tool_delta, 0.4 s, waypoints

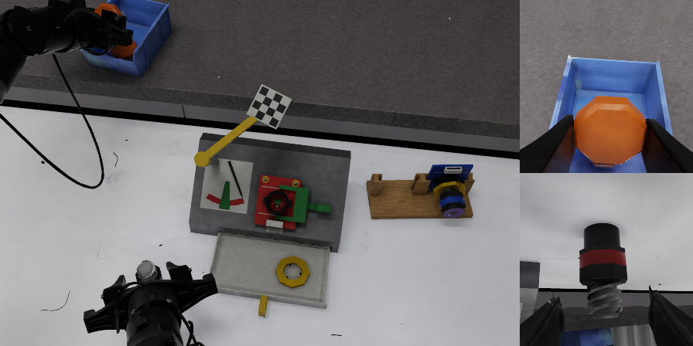R -148 691 320, -26 63 73, -94 -2 -33, 56. L -237 569 695, 28 51 81, 95 0 -32, 44. Camera 758, 0 81 58, 100 0 0

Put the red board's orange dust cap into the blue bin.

R508500525500502498501 L477500523500500500456
